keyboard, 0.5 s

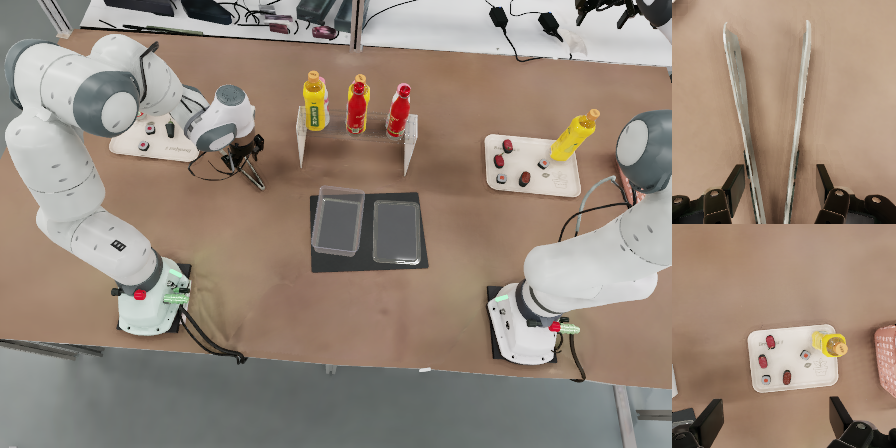R 628 684 825, 6 100 3, 99 -5 -16, 88. L -273 1151 734, -7 99 8, 77 0 64, 62. Camera 1181, 2 91 41, 100 -2 0

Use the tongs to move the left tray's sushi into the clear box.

L> d7 r16 s8 i14 j12
